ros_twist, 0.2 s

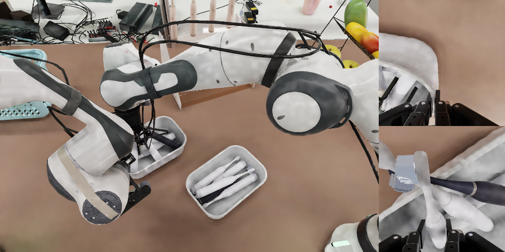R 319 110 51, -37 1 -93, 0 -100 -1, 31. L 266 153 62, 65 18 -73, -52 81 -27, 7. Camera -111 -69 769, 59 -1 -80, -2 -100 0

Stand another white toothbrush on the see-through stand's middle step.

right_twist: {linear: {x: 0.003, y: 0.001, z: 0.001}, angular: {x: 0.00, y: 0.00, z: 0.00}}
right_gripper: {position: 0.032}
left_twist: {linear: {x: 0.000, y: 0.000, z: 0.000}, angular: {x: 0.00, y: 0.00, z: 0.00}}
left_gripper: {position: 0.000}
